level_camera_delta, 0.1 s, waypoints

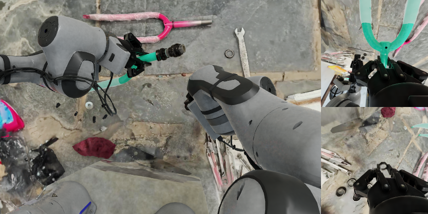R 28 888 63, -52 85 -4, -58 -31 75, 34. L -119 774 207, 48 87 4, -10 0 100, 26. Camera 993, -9 99 7, 100 9 0

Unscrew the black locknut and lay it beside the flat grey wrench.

R490550499491518494466 L500500500500501500474
